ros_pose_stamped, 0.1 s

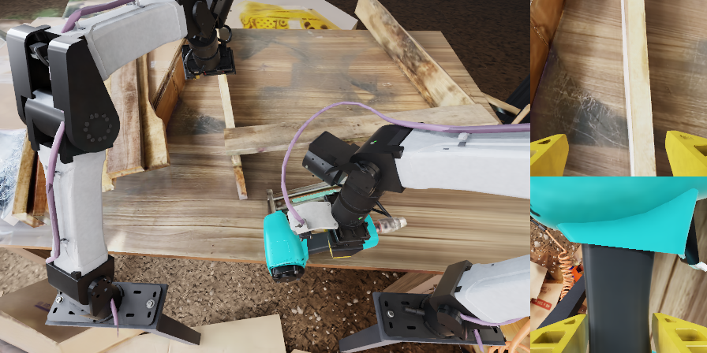R 128 -124 61, -9 13 -99, 98 18 -7, 41. L 516 162 180, 58 14 -80, 22 -97 -1, 64. Camera -91 -9 565, 59 4 -81, 4 -100 -2
right_pose: {position: {x: 0.1277, y: -0.1239, z: 0.0609}, orientation: {x: -0.641, y: -0.764, z: -0.020, w: 0.075}}
right_gripper: {position: 0.0405}
left_pose: {position: {x: 0.5155, y: 0.1619, z: 0.1803}, orientation: {x: -0.943, y: -0.105, z: -0.312, w: 0.041}}
left_gripper: {position: 0.0642}

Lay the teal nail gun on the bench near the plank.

right_pose: {position: {x: 0.1499, y: -0.1149, z: 0.0528}, orientation: {x: -0.638, y: -0.765, z: -0.050, w: 0.067}}
right_gripper: {position: 0.0000}
left_pose: {position: {x: 0.5155, y: 0.1620, z: 0.1802}, orientation: {x: -0.943, y: -0.105, z: -0.312, w: 0.041}}
left_gripper: {position: 0.0646}
